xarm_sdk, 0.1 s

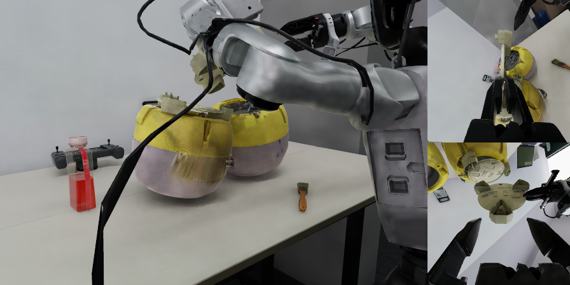R 276 15 372, 69 68 -24, -58 72 37, 77. L 304 154 359, 52 -83 -21, -61 -19 -77, 4. Camera -239 652 319, 74 -64 -21, -65 -76 0
right.set_servo_cartesian([275.9, 14.5, 372.1, 123.3, 64.0, 165.1])
right.set_gripper_position(803)
left.set_servo_cartesian([304.4, 153.6, 359.5, -105.2, -37.5, -138.6])
left.set_gripper_position(42)

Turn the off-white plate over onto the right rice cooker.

right.set_servo_cartesian([277.9, 12.6, 380.1, 121.7, 66.1, 163.6])
right.set_gripper_position(812)
left.set_servo_cartesian([303.1, 153.6, 363.1, -104.4, -37.7, -139.3])
left.set_gripper_position(0)
